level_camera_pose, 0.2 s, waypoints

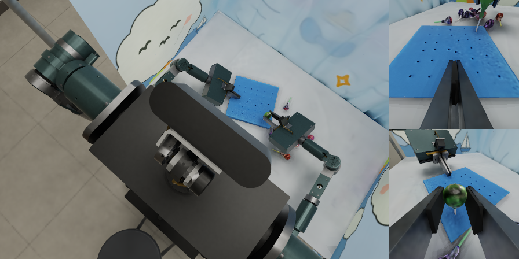R 302 926 283, -58 42 70, 77 0 64, 26. L 183 974 390, 81 53 -25, -29 -1 -96, 0. Camera 1006, 0 97 24, 100 0 0
R576732321442542570577500564026 L546744348581553475471499404000

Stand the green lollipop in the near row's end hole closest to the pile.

R576733321443543570577499564021 L546744347
